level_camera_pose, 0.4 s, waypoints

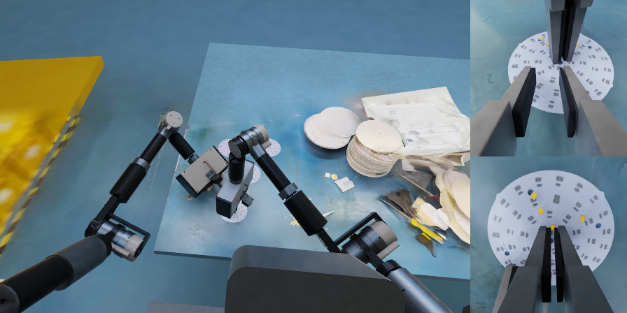R 17 869 493, 0 100 0, -43 0 -90, 2. L -4 866 524, 65 54 -53, -63 0 -77, 16. Camera 883, 2 78 63, 100 -2 0
R504717373500600500457500410002 L499716381565554447437500423016

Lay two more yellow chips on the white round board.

R504717373500600500457500410017 L499717381565554447437500423016
